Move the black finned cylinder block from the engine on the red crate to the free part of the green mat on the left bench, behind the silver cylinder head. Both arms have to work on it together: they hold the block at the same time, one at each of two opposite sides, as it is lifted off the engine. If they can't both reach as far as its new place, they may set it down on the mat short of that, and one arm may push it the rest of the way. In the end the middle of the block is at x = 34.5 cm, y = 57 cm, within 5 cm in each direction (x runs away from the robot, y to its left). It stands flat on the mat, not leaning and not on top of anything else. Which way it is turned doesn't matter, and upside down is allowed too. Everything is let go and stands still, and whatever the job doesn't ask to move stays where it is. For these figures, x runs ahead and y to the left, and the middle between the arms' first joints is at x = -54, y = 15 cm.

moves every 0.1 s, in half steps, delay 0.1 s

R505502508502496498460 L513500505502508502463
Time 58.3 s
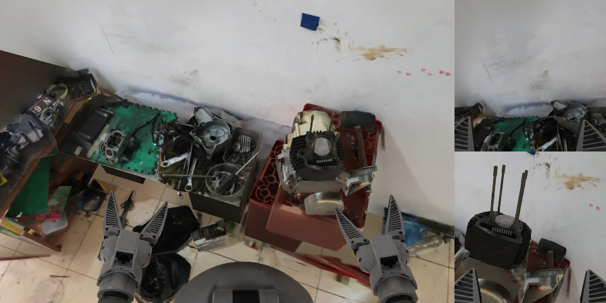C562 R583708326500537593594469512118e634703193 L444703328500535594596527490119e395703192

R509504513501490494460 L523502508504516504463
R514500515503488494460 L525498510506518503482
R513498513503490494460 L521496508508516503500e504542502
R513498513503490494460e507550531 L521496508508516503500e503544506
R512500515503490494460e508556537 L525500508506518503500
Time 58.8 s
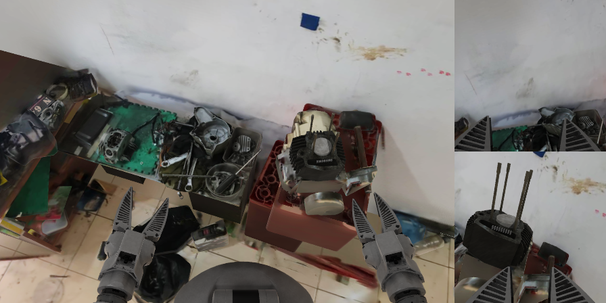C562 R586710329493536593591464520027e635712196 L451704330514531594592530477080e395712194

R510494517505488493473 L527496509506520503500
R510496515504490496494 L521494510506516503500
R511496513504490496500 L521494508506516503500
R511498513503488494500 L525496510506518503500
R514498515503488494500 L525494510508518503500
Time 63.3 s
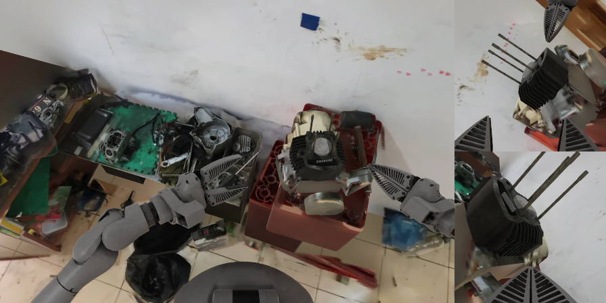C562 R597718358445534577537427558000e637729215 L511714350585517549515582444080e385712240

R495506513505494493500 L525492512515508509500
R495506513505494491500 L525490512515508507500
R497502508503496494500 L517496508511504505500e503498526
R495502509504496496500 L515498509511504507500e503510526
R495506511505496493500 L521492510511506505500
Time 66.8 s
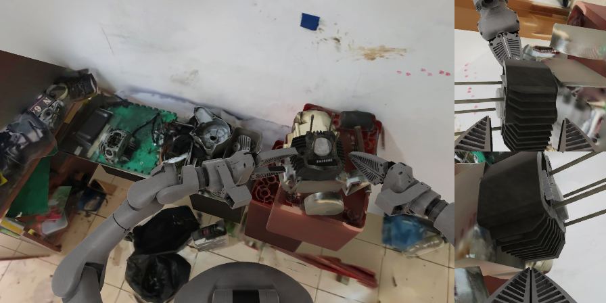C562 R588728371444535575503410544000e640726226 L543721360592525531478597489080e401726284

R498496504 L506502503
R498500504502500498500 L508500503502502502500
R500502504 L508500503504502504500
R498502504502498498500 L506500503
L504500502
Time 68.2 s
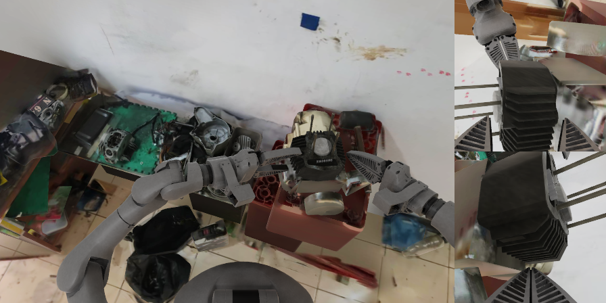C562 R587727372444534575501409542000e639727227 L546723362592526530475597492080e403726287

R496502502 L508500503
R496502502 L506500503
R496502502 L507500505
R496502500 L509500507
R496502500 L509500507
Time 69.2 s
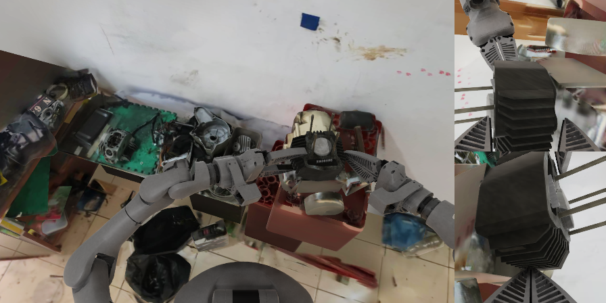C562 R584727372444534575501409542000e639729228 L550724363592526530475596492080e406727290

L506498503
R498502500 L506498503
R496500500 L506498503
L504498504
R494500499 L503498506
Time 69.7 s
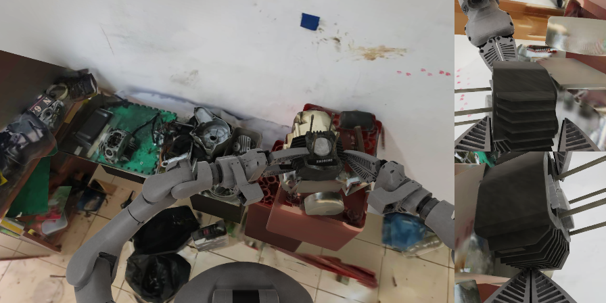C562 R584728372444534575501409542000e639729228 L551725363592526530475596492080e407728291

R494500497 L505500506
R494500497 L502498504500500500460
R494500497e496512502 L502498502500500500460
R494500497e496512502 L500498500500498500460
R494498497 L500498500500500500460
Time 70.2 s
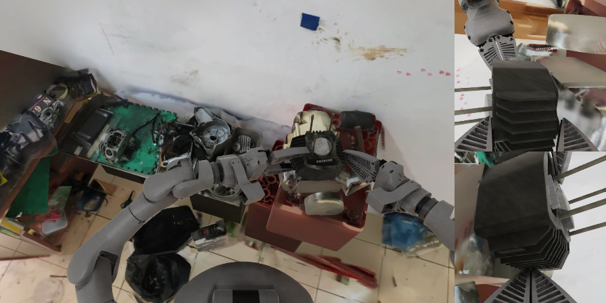C562 R584728372445534576501409542000e639730228 L552725364591526531475596492075e407728291

R493498495 L500498500500500500460
R493498495
R493500495
R494500497
R494498497
R494498497
R494500497
R494500497
R494498497
R494498497
R493498495 L502494500
R493496495 L504488498
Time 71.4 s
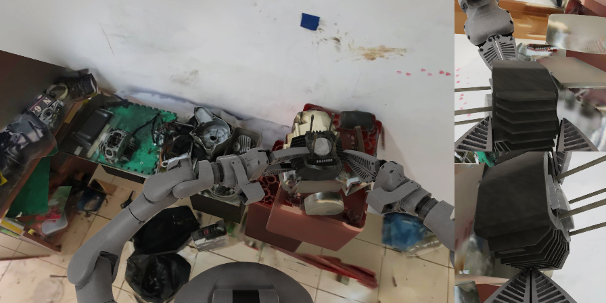C562 R584728372445534576501409542000e639730229 L552725364591527530474596492075e407728291

R495490494 L506480497
R493486495 L508474495
R494478497 L508468495
R494470497 L508460495
R494464497 L508450495501500494490
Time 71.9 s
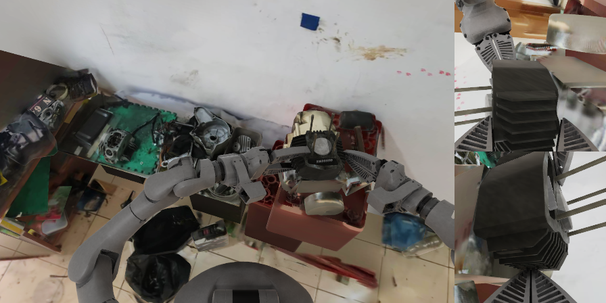C562 R584726372445535575500410543000e639730229 L552723364590530531472596491075e408726293

R494460497 L508444495501502494490
R492458497 L506442495501502494490
R492458499 L506440495503502494490
R490456499506498501500 L506438495503500494490
R490452497508498501500 L508434495501500494490
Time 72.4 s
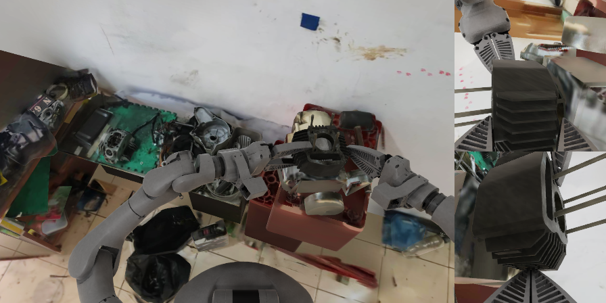C562 R584718372445535576500409542000e640728232 L552716364590529531472596491075e408723295

R487440495512498501500 L503424494501502494490
R481432496512498501500e499504512 L499416494503502494490
R478418496516498502500 L495400494503502494490
R475406494518498502500 L493390495501502494490
R475394494520496502500 L491378495503502494490
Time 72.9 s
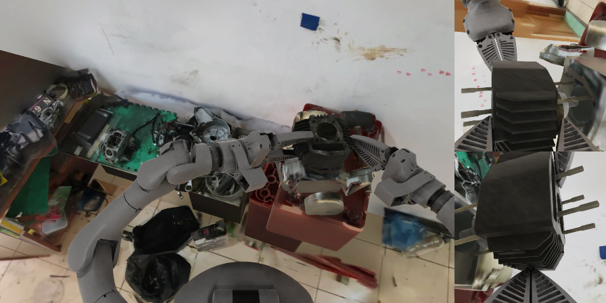C562 R582702372445526580500405531000e640728234 L550700364590530531472596490075e409716298

R473388495520496502500 L489370495503500494490
R473388495522498502500 L489370495503500494490
R473394495520498502500 L491374495503502494490
R477414492516498500500 L493394495503502494490
R479428492514498501500 L495408494503502494490
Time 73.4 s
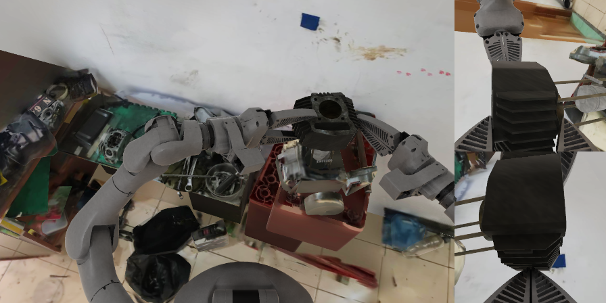C562 R578677372445512583501401515000e641724238 L547676364591529531472596491075e410705301

R487444493510496501500 L497426494505500489490e491462495
R493450493508496499500 L497436494505500485490e485476487
R499462492506496499500 L495448494506500483490
R505470493 L498458496508500481490
R510476497 L498466498508500481490
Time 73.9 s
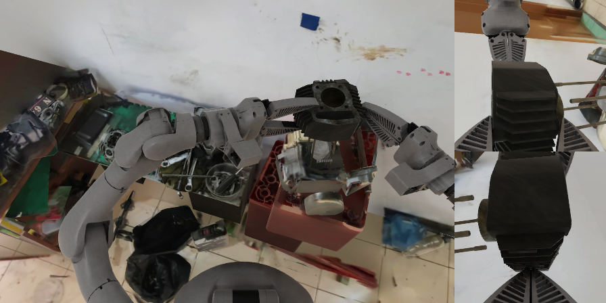C562 R578668372444507582501400509000e641721241 L546667363593522531479598493075e409702300

R510478497 L498472498506500483490
R510480495 L498470498506500483490
R506484495502500500500 L498470498505500485490
R504484498 L498472498505500485490
R506484497 L498470496507500485490
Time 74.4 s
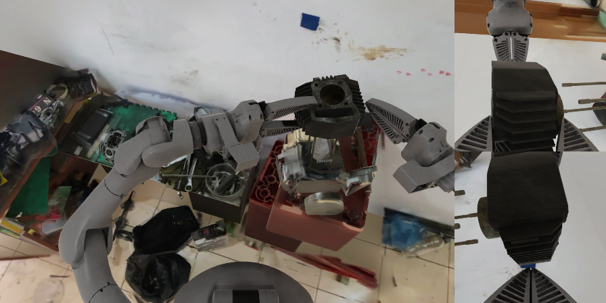C562 R580664372444507582501400509000e641719242 L545667364594513532487599496075e408707298

R508484497 L498468496506502483490
R506484495 L498470496507502485490
R504486496e499506510 L496472498505500485490
R502486496e499508510 L496470498505500485490
R506482495 L498470496505500487490
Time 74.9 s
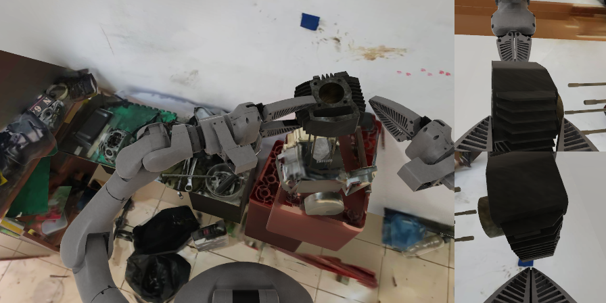C562 R582661372443507582500400508000e641719244 L545666364595505532495600498075e407711297

R508488499502500502500 L498470496505500487490
R504494500 L497468494505500487490
R502494498 L496470496505500487490
R502494498 L495470494505500489490
R502494498 L496470496505500487490
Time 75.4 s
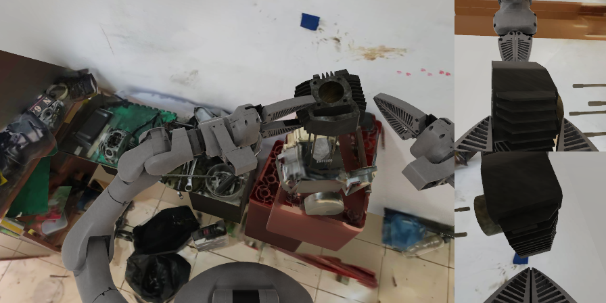C562 R583659372444506583501400507000e641719245 L545665364595501532499600500075e407715296

R502494498 L495468494506500483490
R502492498 L495468494506500481490
R500490496 L497470492506502481490
R500490496e499506510 L497470494506502483490
R502490496e499508510 L495470494506500483490
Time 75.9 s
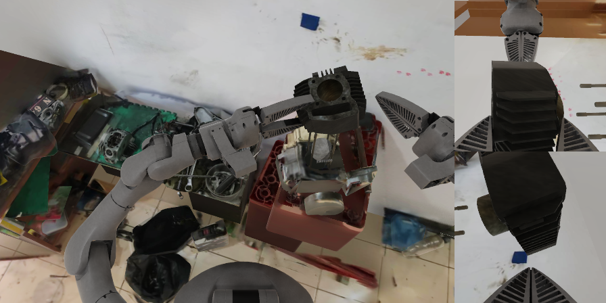C562 R583659372443507582500400508000e641718246 L545664363594491531508600503075e407719295

R506486495 L494470497505500487490
R504496500 L495472492503500492490
L495472492503500494490
L495472494501500492490
L494470497501500492490
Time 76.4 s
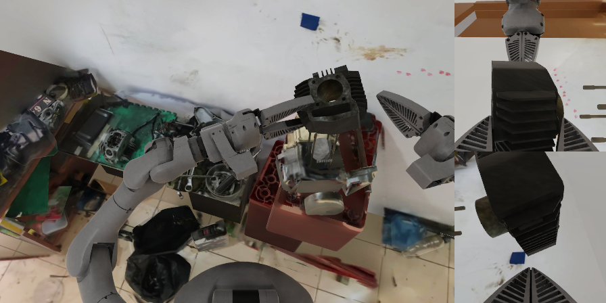C562 R584657372443506582500400507000e641718247 L545663363594487532512599504075e407721294

L496480496
L500488496
L500492496
L500494498
L498496500
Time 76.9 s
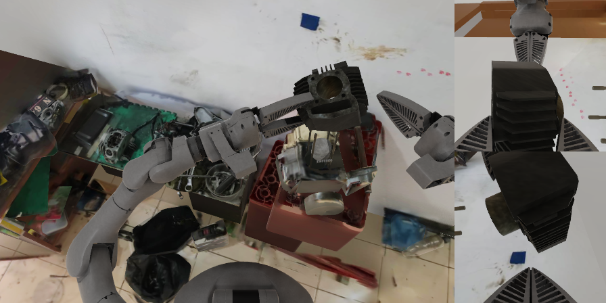C562 R584657372443506582501400507000e641719247 L544661363594485532514599505075e407721294

hold
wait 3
L497500506e500502500
L485502528502494496490e504514498
L467508555503484494490e505532491
L448520584503476490490e509550485
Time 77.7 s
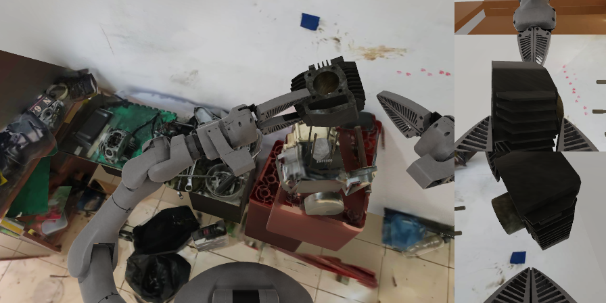C562 R584657372443506582501400507000e641719247 L541660368592482536517598508075e408725293

L426536606501470488490e512564477
L403554622501464486490e513574469
L384576630499458488490e516582460
L366602630497454490490e517586450
L349628623495452492490e518586440
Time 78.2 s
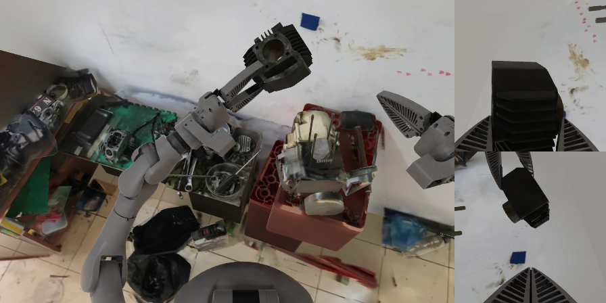C562 R584657372443506582501400507000e641719247 L513672399571471564522596519075e410742284

L336654609492450497490e519584430
L330674587488450501490e520580422
L331686561488454505490e520572418
L337692536487458509490e520562416
L355688514485462514490e518552418
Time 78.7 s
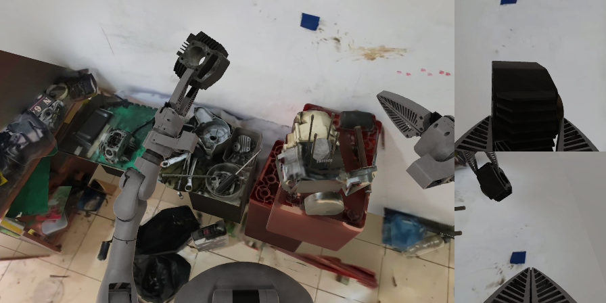C562 R584657372443506582501400507000e641719247 L466712421535477591511597520075e415759266

L379670496485468514490e517540426
L402642484487474511490e514530436
L428606481491482511490e511520451
L462562486495490507490e507512471
L493522493e503504488
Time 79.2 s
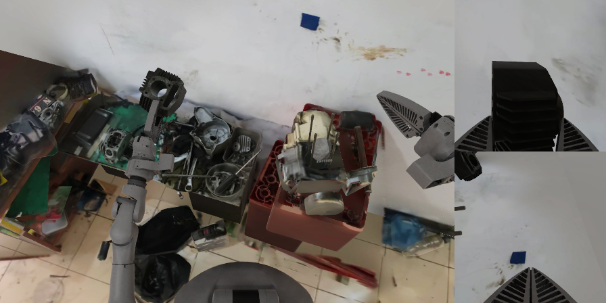C562 R584657372443506582501400507000e641719247 L441745420516489598498599511075e418767252

L508498497
L508492497
L508492499
L508492499
L508494499
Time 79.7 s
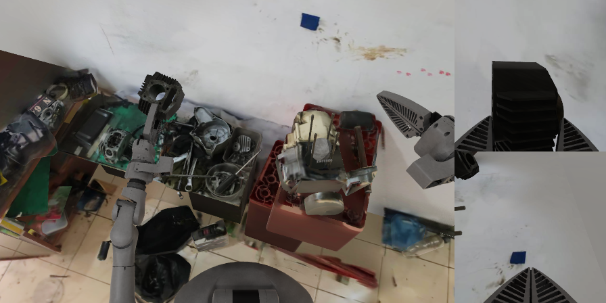C562 R584657372443506582501400507000e641719247 L442745419516489598498599511075e418767251

L504494500
L502496500
hold
hold
L499506506e498498504
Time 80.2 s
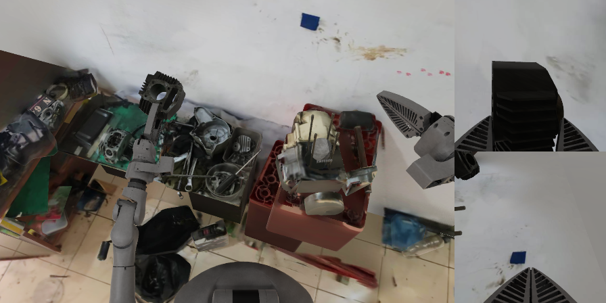C562 R584657372443506582501400507000e641719247 L442745419516489598498599512075e418767252

L490526523498496496490e502496518
L478556544493492491490e505496534
L464584562489486487490e509492549
L455600571487482487490e512488561
L447610572487478491490e515484569
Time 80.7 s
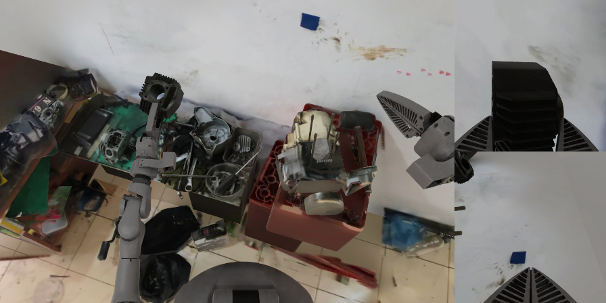C562 R584657372443506582501400507000e641719247 L438761431508495600504600505075e420765261

L440614566485476495490e515478573
L433612557486476501490e515474573
L426598543489476507490e517472569
L423580532489476509490e516472561
L430560519491478511490e513474551
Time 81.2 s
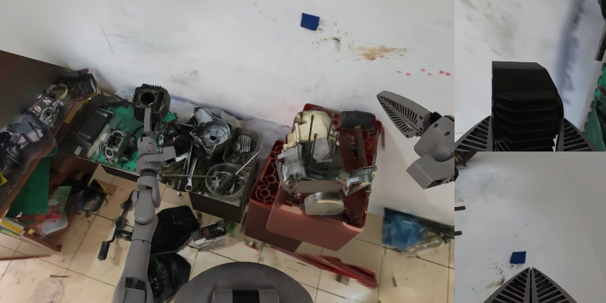C562 R584657372443506582501400507000e641719247 L422790443487507599502600493075e423761276

L443538512495484511490e510478539
L460516506497490508490e506486523
L480502504498496504490e503494510
hold
hold
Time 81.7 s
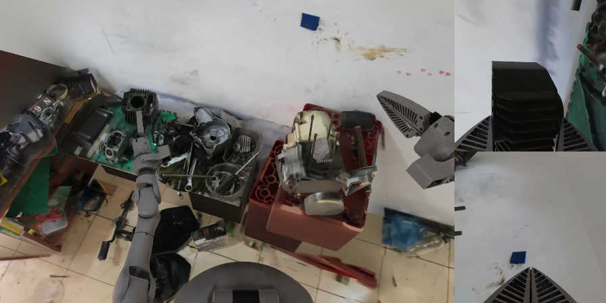C562 R584657372443506582501400507000e641719247 L414795445479509597498600491075e425757282

hold
hold
hold
hold
hold
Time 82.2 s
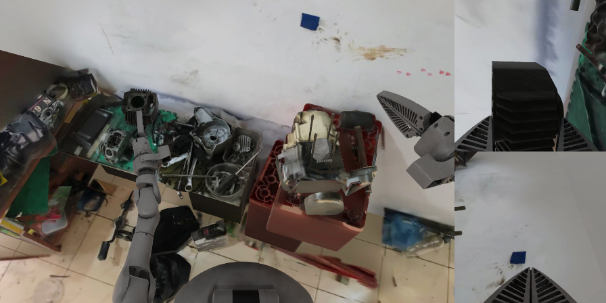C562 R584657372443506582501400507000e641719247 L414795445479509597497599490075e425757282

L500514500492498497490
L500524500483498494490
L500518500485500493490
L498510500489500495490
L496514498491498495490
L498514500491498495490
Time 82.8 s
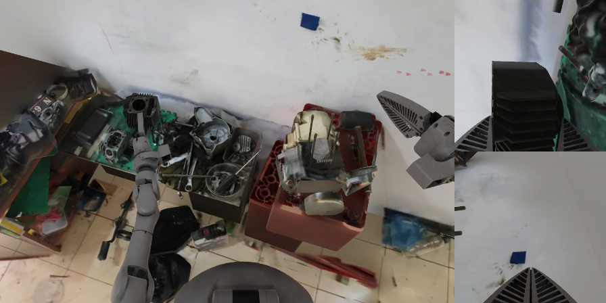C562 R584657372443506582501400507000e641719247 L415801445479522595502597478075e424757282

L498510500494500497490
L500508502
L500508502498500498490
L500510500
L502512500
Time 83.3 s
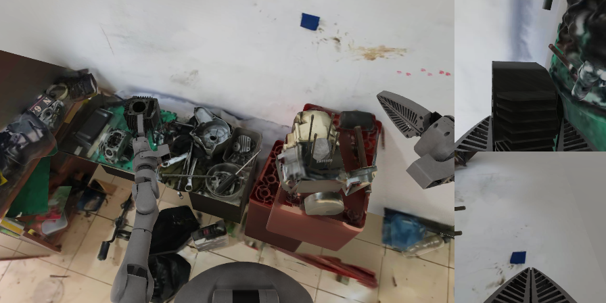C562 R584657372443506582501400507000e641719247 L414803445479526594503597474075e424756283

L502514500
L504508502498500498490
L504504502
L504506500
L504508500
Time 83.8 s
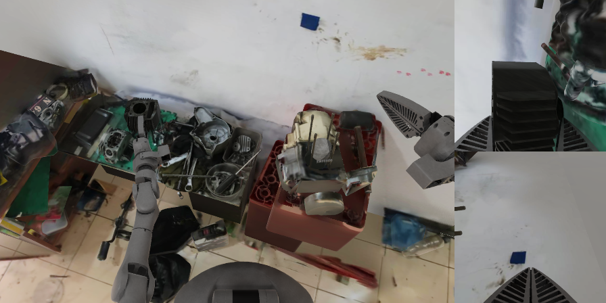C562 R584657372443506582501400507000e641719247 L414806445479527594504596473075e425756284

L504508500
L504512500
L504514498
L504516496
L504516496
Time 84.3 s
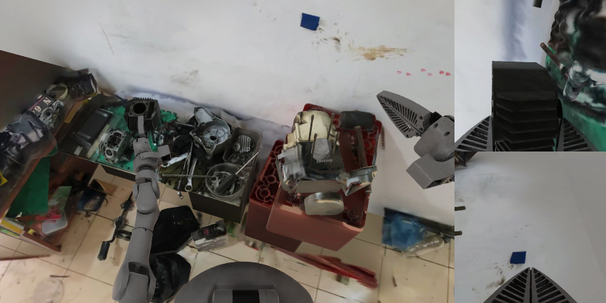C562 R584657372443506582501400507000e641719247 L414806446479526594504597474075e425755285

L505518493496500498490
L505520493494500497490
L505524491494500497490
L505524491494500499490
L505524491
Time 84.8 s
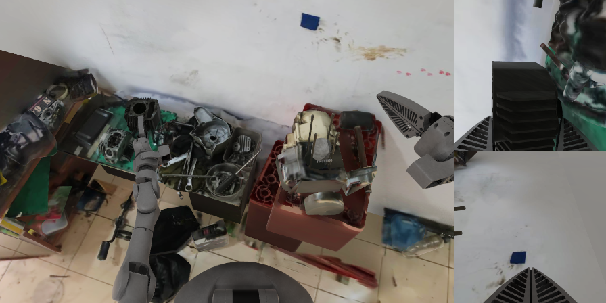C562 R584657372443506582501400507000e641719247 L414806446479527594504596474075e425755285

L505524491
L503524492
L503524492
L503522492
L503520494
L503518494
L503518494
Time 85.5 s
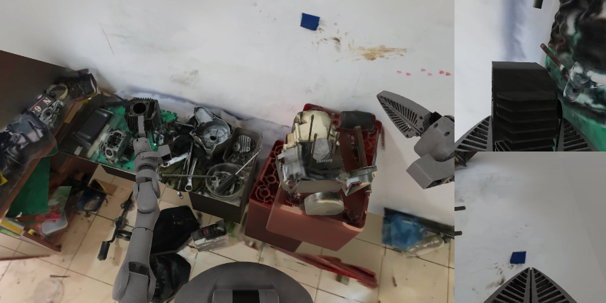C562 R584657372443506582501400507000e641719247 L414806446479527594504596473075e425755285

L501518494496500498515
L501518494496500498515
L503518494496500498514
L502512496
L500508496
